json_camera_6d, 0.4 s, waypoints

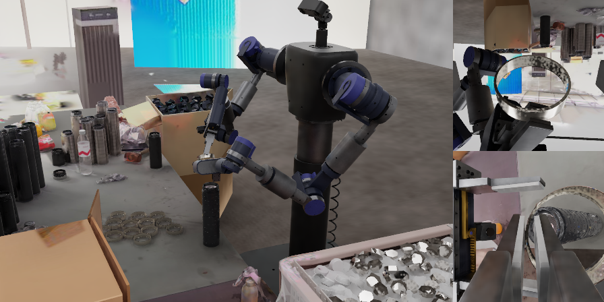R -74 4 1822, -22 90 -39, -20 35 91, 6. L -61 50 1807, -25 0 97, -96 10 -25, 89. Camera 974, 0 -94 -34
{"right": {"position": [-0.074, 0.004, 1.822], "rotation": [-0.955, -0.276, -0.106, -0.203, 0.349, 0.915], "gripper": 0.006}, "left": {"position": [-0.061, 0.050, 1.807], "rotation": [0.099, 0.995, 0.021, -0.964, 0.101, -0.246], "gripper": 0.089}}

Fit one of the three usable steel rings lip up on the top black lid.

{"right": {"position": [-0.074, 0.004, 1.821], "rotation": [-0.955, -0.277, -0.106, -0.203, 0.351, 0.914], "gripper": 0.003}, "left": {"position": [-0.073, 0.032, 1.843], "rotation": [0.084, 0.996, 0.012, -0.968, 0.085, -0.238], "gripper": 0.089}}
